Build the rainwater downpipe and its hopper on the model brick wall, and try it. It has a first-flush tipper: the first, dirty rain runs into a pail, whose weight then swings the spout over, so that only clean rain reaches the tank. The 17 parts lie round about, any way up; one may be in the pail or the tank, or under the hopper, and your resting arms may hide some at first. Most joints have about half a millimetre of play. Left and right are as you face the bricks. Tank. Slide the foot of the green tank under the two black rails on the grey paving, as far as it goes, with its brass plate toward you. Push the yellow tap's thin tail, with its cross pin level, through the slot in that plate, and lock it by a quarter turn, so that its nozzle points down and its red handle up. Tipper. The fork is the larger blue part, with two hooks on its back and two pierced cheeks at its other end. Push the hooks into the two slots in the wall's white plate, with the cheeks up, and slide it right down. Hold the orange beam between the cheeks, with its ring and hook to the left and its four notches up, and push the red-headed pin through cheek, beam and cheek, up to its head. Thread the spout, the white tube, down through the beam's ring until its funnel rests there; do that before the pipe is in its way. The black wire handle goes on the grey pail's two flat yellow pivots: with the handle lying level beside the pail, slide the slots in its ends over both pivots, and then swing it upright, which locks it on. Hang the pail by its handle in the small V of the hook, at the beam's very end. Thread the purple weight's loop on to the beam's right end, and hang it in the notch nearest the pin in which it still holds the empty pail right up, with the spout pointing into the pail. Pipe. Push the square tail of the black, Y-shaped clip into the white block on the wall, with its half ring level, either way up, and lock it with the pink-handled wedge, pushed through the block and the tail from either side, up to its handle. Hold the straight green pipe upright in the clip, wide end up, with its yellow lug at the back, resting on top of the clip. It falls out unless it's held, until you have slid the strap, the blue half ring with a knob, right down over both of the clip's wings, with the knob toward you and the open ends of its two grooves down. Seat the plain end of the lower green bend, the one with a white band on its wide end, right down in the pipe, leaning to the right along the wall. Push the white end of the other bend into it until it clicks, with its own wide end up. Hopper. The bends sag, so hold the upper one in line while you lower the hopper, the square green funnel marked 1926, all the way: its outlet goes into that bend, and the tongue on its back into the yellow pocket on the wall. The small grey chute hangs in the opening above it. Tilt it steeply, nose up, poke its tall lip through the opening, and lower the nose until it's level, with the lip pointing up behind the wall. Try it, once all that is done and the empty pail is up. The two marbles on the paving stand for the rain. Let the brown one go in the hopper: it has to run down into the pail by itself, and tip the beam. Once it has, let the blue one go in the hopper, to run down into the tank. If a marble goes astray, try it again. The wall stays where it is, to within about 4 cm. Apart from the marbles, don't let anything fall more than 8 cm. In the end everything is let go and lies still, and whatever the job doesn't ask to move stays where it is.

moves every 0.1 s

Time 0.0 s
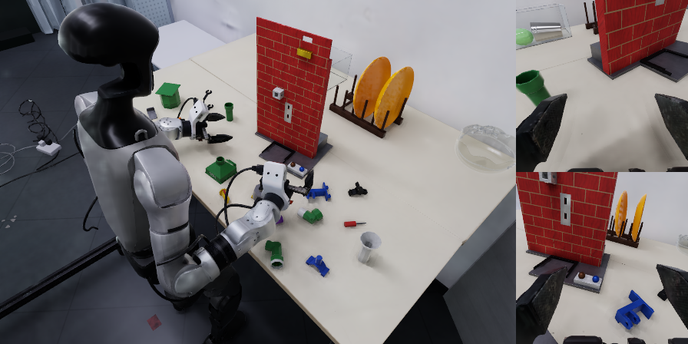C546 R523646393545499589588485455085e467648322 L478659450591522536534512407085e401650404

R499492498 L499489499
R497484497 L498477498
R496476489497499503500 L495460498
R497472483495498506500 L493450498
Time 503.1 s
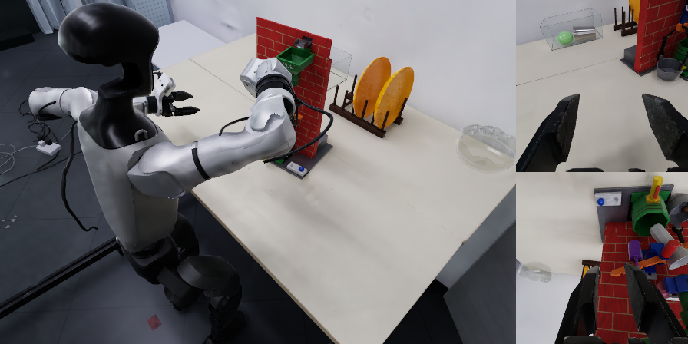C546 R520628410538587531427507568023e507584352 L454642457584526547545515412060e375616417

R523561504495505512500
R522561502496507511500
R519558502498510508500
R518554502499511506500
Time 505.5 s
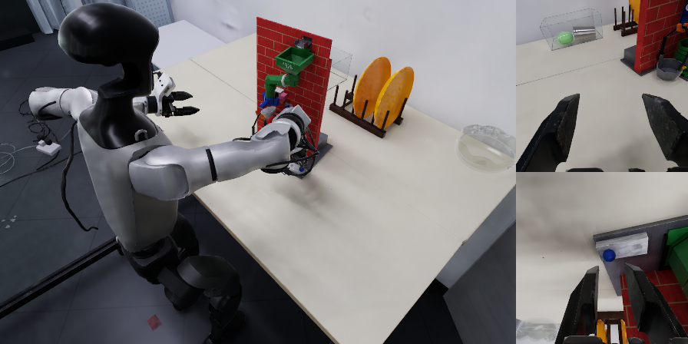C546 R531664412527594521440500580023e507603364 L454642457584526547545515412060e375616417

R501510501
R500511502
R501511501
R501510501
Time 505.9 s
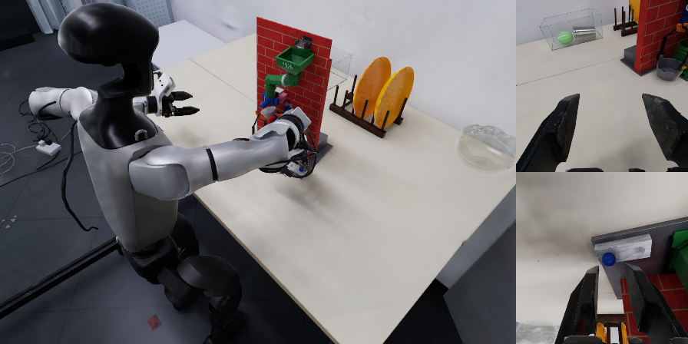C546 R532666413527594521440500580023e506604365 L454642457584526547545515412060e375616417

R501509501
R500507500
R499505499
R498504498
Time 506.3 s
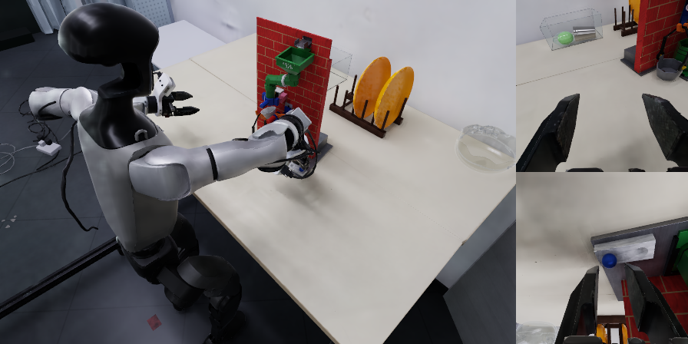C546 R532667414528594521440500580023e506605366 L454642457584526547545515412060e375616417

R497504498
R497504499
R498504498
R499503499
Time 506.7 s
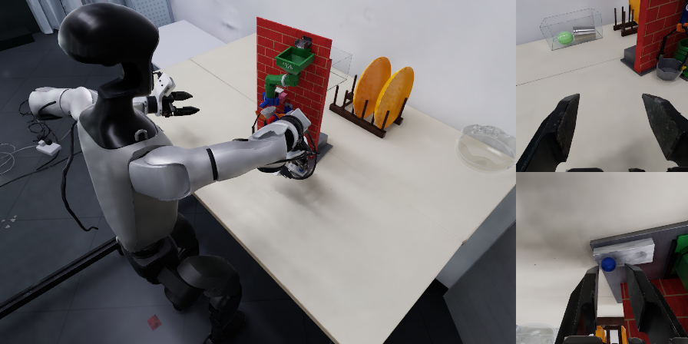C546 R532668414527594521439500580023e506605366 L454642457584526547545515412060e375616417

hold
hold
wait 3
R501501500
R501501500499500500500
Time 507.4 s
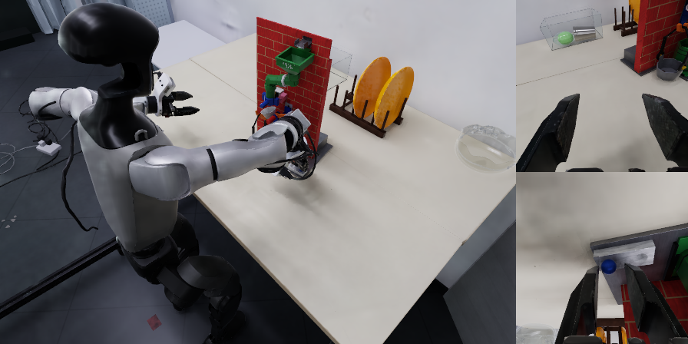C546 R532668413527594520440500580023e506605366 L454642457584526547545515412060e375616417

hold
hold
hold
hold
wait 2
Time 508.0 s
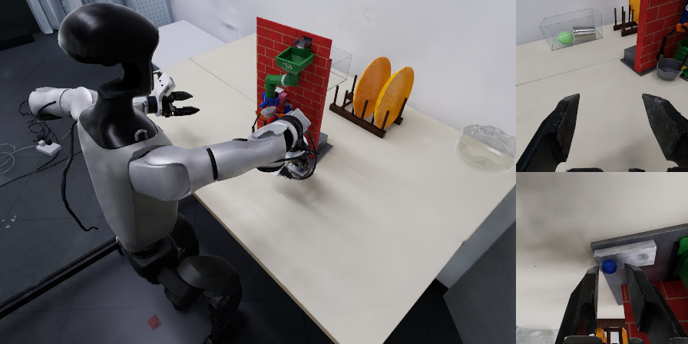C546 R532669413527594520440500580023e506606367 L454642457584526547545515412060e375616417

R500500500500500500477
R500500500500500500477
R499501500500500500487
R499501500500500500487
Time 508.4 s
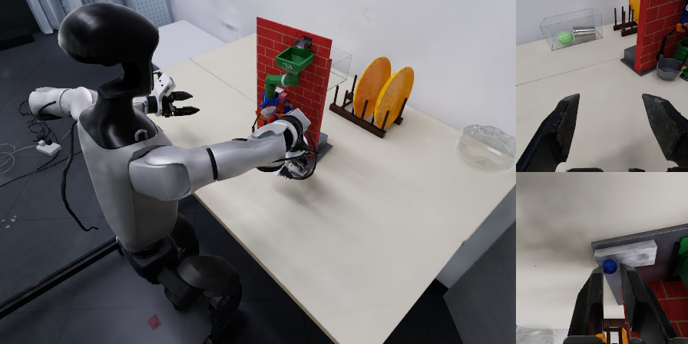C546 R532669413527594520439501580014e506605367 L454642457584526547545515412060e375616417

R500501500500501500487
R500500500
hold
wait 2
R500491500
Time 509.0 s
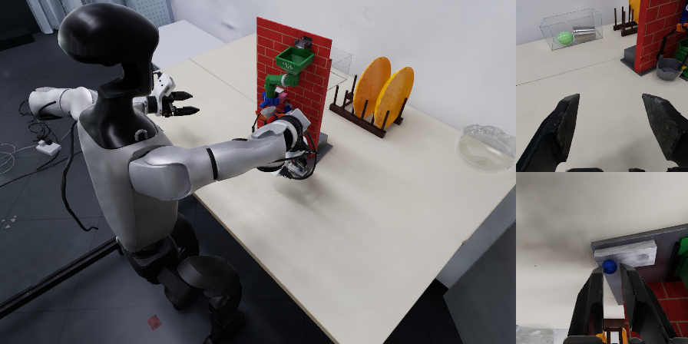C546 R532668413528594519440501580014e506605367 L454642457584526547545515412060e375616417

R500481501
R499475501
R499473503
R498482502
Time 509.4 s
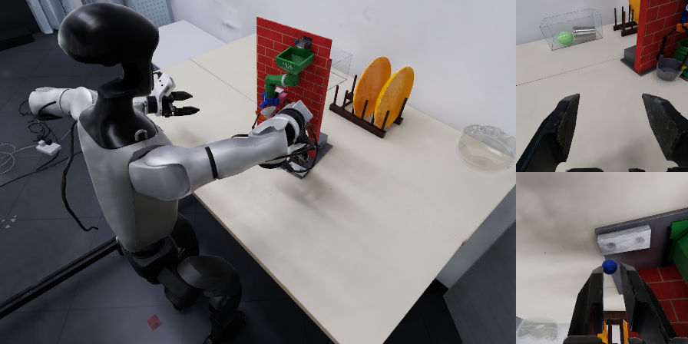C546 R532663413528594518440502580014e506602366 L454642457584526547545515412060e375616417

R499490502
R500495502
R500495502
R501495503
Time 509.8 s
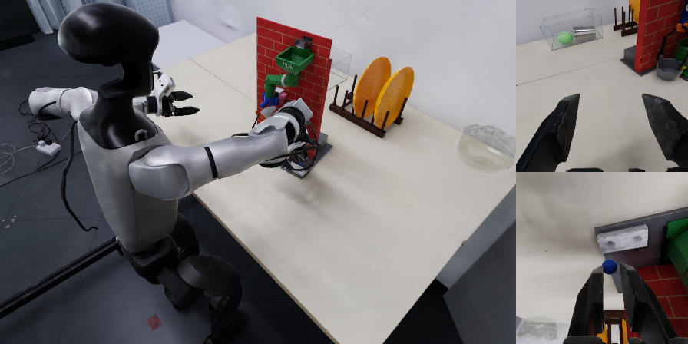C546 R531661413527595518440502580014e506601366 L454642457584526547545515412060e375616417

R500495503
R501496502
R500498501
hold
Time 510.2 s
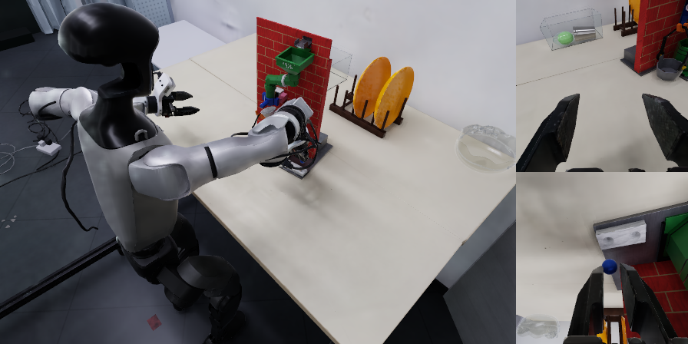C546 R532660413527594519440501580014e506601366 L454642457584526547545515412060e375616417

hold
hold
R497496493503501504490
R494493485505502507490
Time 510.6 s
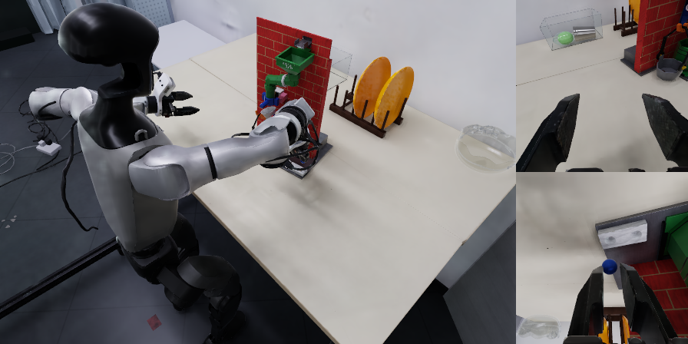C546 R532659412526594521441498581014e507600362 L454642457584526547545515412060e375616417

R483485470510502514490
R473481461512502519490
R462473458513500518490
R452468464512495516490
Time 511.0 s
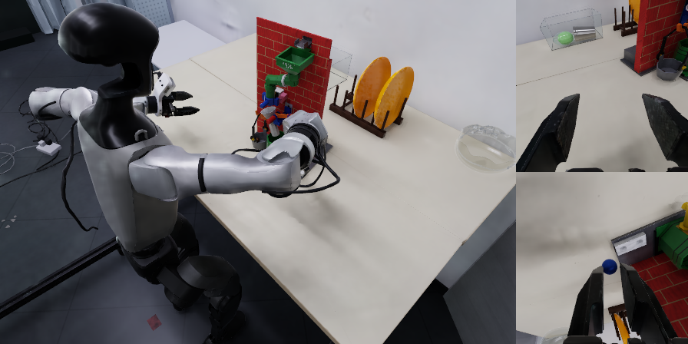C546 R526650396511594533448477583014e509595341 L454642457584526547545515412060e375616417

R448463467509492511490
R446460470506488507490
R452453479504484497490
R458449486503481490490
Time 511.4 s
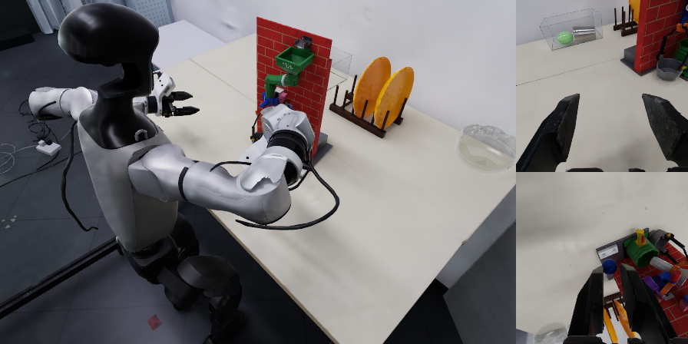C546 R512633386505590542439469573014e503588325 L454642457584526547545515412060e375616417

R479446505503482483490
R498447520504485479490
R512448533505491479490
R518449538507496481490e511491537
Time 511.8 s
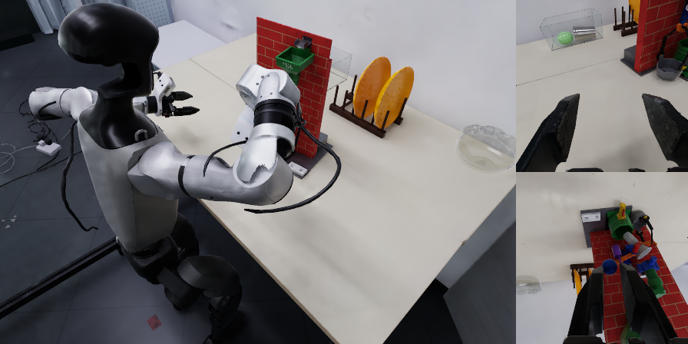C546 R510615392519585549422482560014e503583328 L454642457584526547545515412060e375616417

R518450542507500483490e508489542
R517449544508502484490
R515449543508504484490
R513454543507506486490
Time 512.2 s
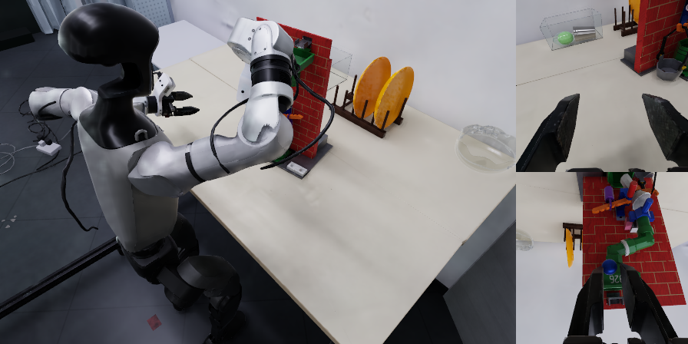C546 R514593411536572559418495557014e504577345 L454642457584526547545515412060e375616417

R513467537506506489490
R515479532504506492490
R517495523503505496490
R516505519501503498490
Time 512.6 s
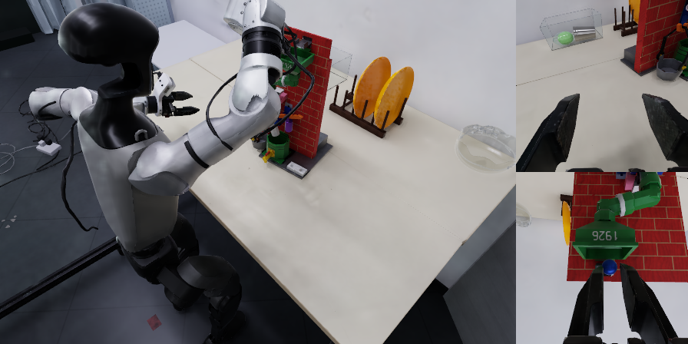C546 R517586422546565561420500560014e500574357 L454642457584526547545515412060e375616417

R516512514
R514516514
R510512508
R505507504
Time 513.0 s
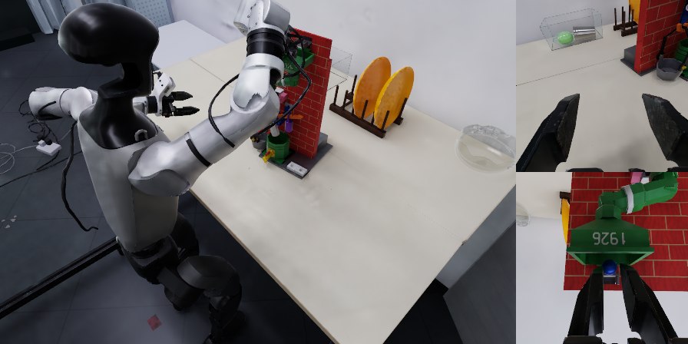C546 R521589426547565560421500561014e500575360 L454642457584526547545515412060e375616417

R502505501
R501505501
R501505501
R501505501
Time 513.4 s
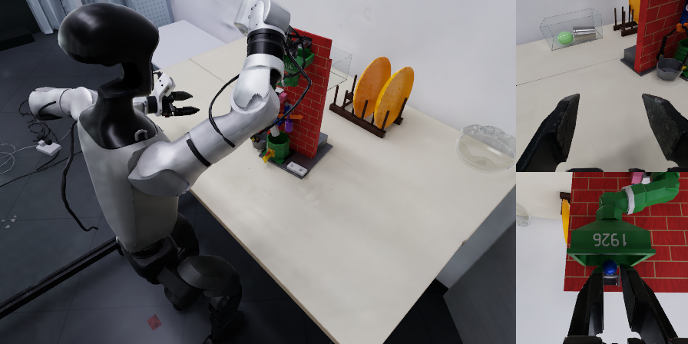C546 R521589426547565560421500561014e500575360 L454642457584526547545515412060e375616417

R501503501
hold
hold
hold
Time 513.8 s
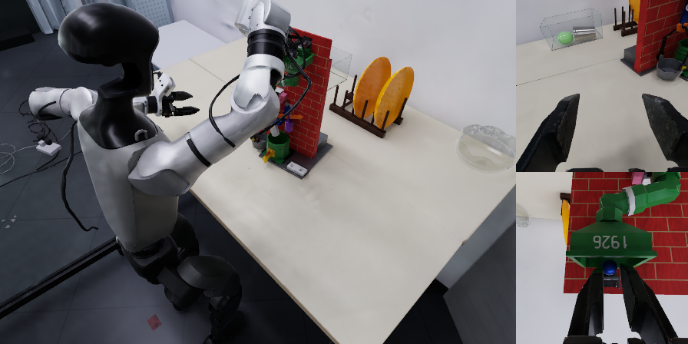C546 R521590426547565560421500562014e500575360 L454642457584526547545515412060e375616417

hold
R500500500500500500514
R500500500500500500510
R500500500500500500506
hold
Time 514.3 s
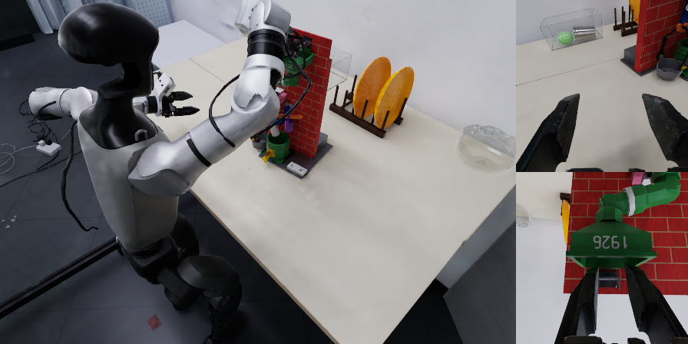C546 R521590426547565560421500561023e500575360 L454642457584526547545515412060e375616417

hold
hold
hold
hold
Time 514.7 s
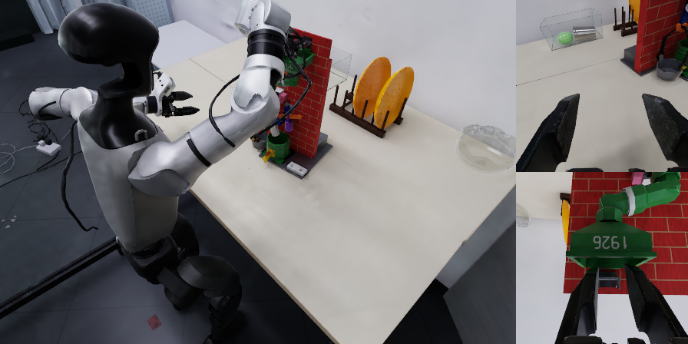C546 R521590426547565560421500561023e500575360 L454642457584526547545515412060e375616417

hold
hold
hold
hold
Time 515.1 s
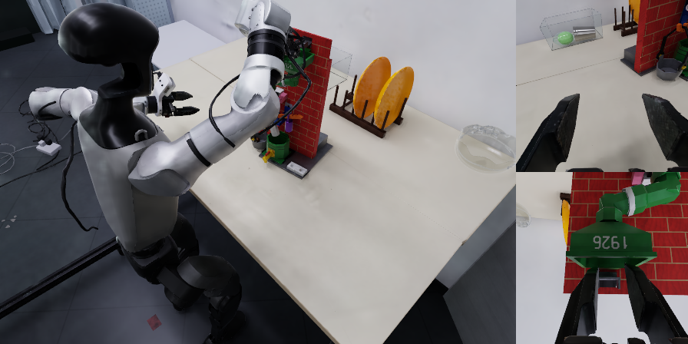C546 R521590426547565560421500561023e500575360 L454642457584526547545515412060e375616417

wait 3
R495494493
R490488487
R484482481501500502500
R482479478502500504500
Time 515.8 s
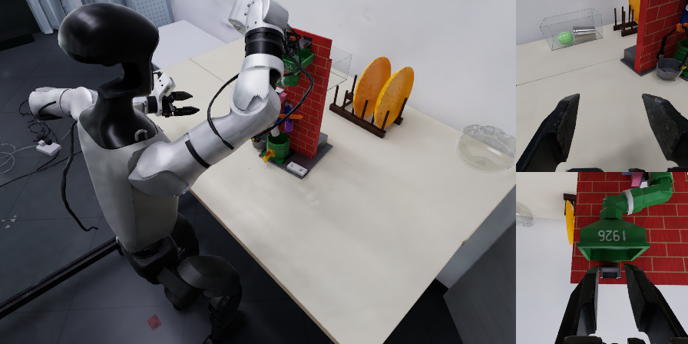C546 R518586422547565560422499562023e500574356 L454642457584526547545515412060e375616417

R480481470506504514500
R478483463509507524500
R479490465511510533500
R478495471511510537500e499500463
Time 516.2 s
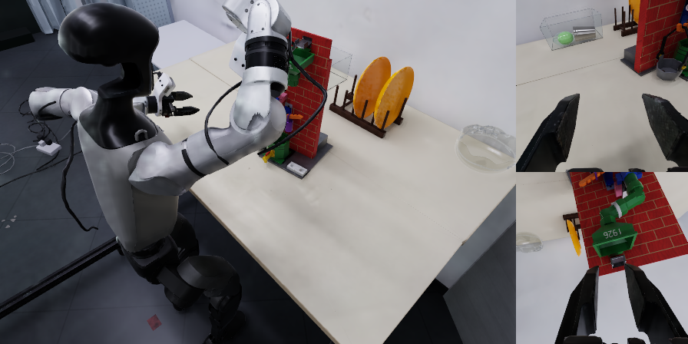C546 R513580409535569563433471569023e501573345 L454642457584526547545515412060e375616417

R482501477510512539500e498502467
R486507481509513540500
R489512488507514541500
R490511491507515540500
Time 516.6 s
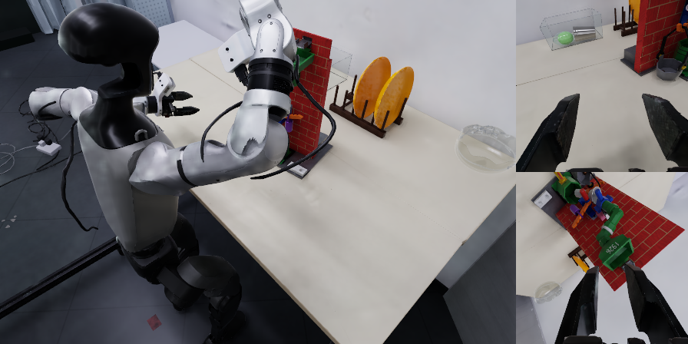C546 R509581402513572568468438572023e501575334 L454642457584526547545515412060e375616417

R493511495506516540500
R495512496506517539500
R498513499505519539500
R500514500503520538500
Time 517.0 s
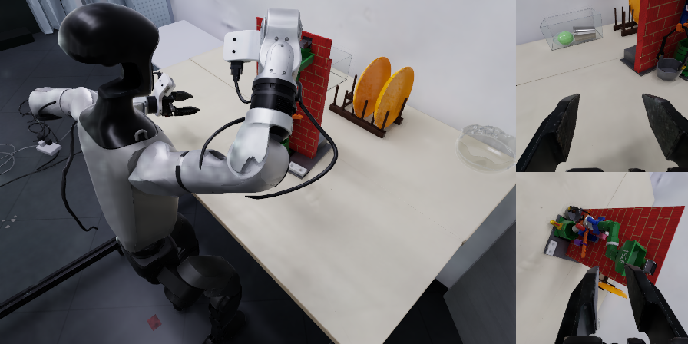C546 R508584400497569572509428569023e501578329 L454642457584526547545515412060e375616417

R503517503501522538500
R506519505500523537500
R508524507498526536500
R510527508497528534500
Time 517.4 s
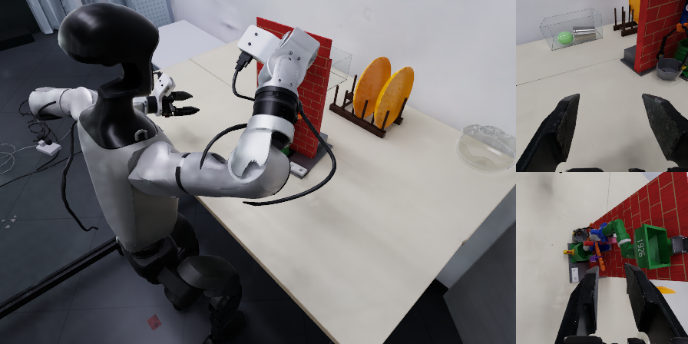C546 R511592402489565575562445556023e502580329 L454642457584526547545515412060e375616417

R510533510494530532500
R510538513491530530500
R504549520487530527500
R501555524484531525500
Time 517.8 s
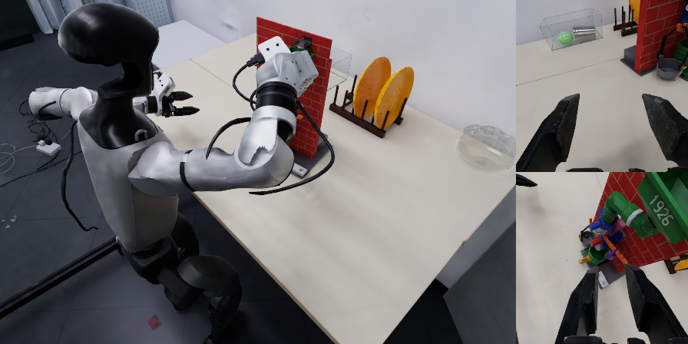C546 R513606409493570571592477532023e504580335 L454642457584526547545515412060e375616417

R490554525484524520500
R481549526485518516500
R481534520489511511500
R483523516493507509500
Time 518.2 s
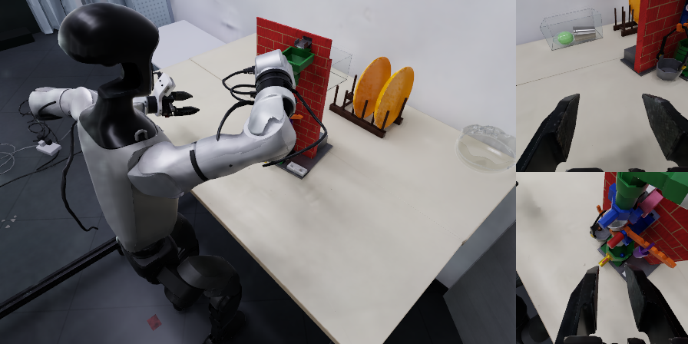C546 R507623417493581558599497516023e506582349 L454642457584526547545515412060e375616417

R493510508497505505500e503510513
R497504503499502503500e503508506
R499496501
R501494502
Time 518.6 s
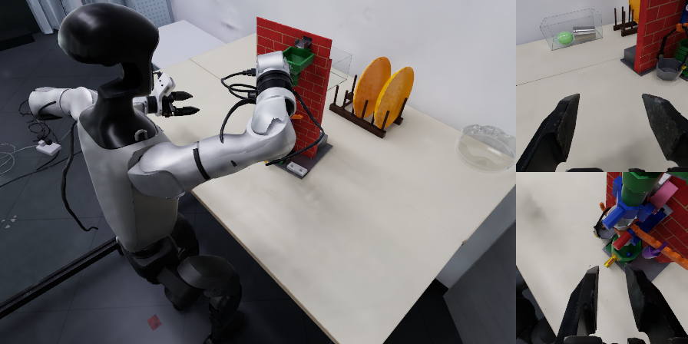C546 R505626418491582556599501513023e507584352 L454642457584526547545515412060e375616417

R500496501
R500496501
R500497501
hold
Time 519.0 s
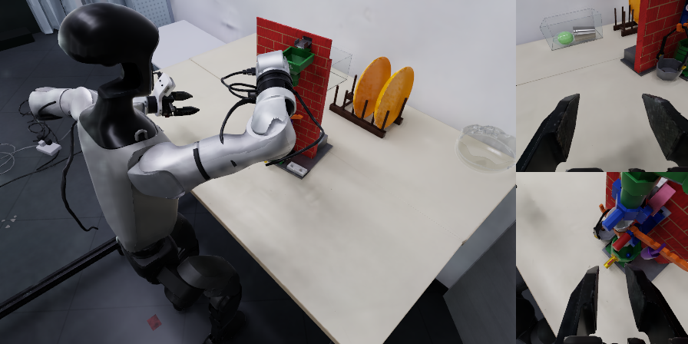C546 R505625418491582557599501513023e507584352 L454642457584526547545515412060e375616417

hold
hold
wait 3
R502500502504500494500
R504500504509500489500
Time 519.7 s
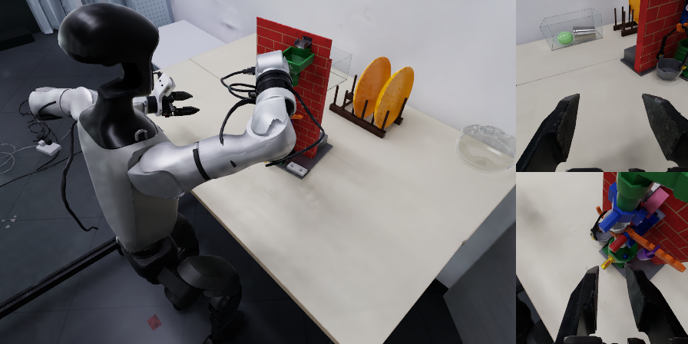C546 R506625419494581558599499513023e507584351 L454642457584526547545515412060e375616417

R503504504518500485540
R501507504524500484540
R506515497527503492533
R512521492528505500514e501539457
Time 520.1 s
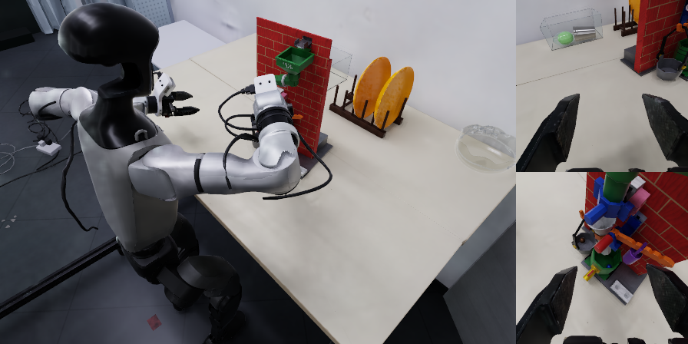C546 R511631417508563577598482504067e509592338 L454642457584526547545515412060e375616417

R522525480525509503505e494534455
R526521473522510500500
R526515463518512496500
R523518455515514496500
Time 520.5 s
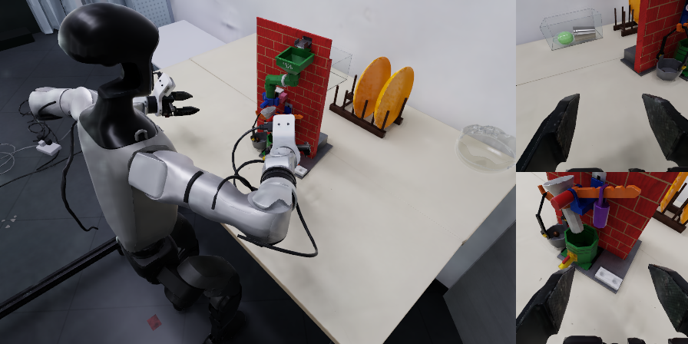C546 R522642404522545587597485483070e505601323 L454642457584526547545515412060e375616417

R516513448513517496500
R512507444513518496500
R506499444512519497500
R502495446511520498500
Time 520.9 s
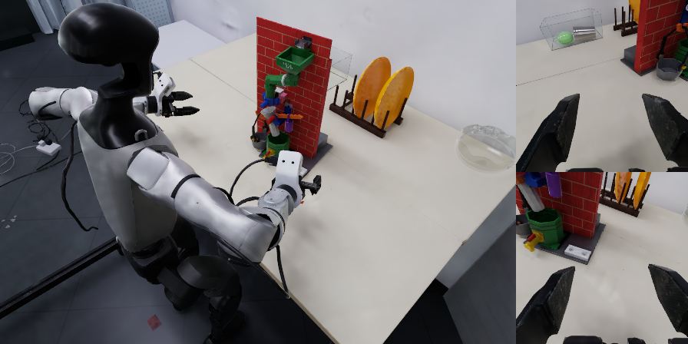C546 R528645384546531583589483458070e498598314 L454642457584526547545515412060e375616417

R499494457509517499500
R498496466507513501500
R497500481504507502500
R497503489501503502500
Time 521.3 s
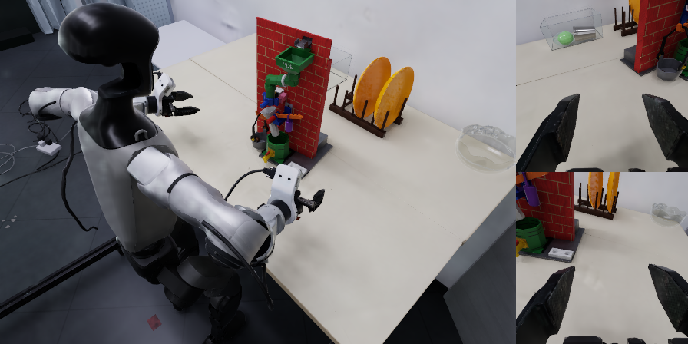C546 R529642374557523579582485445070e496596312 L454642457584526547545515412060e375616417

R496506494
R496507495498501503500
R496508495498501503500
R497508495498502503500
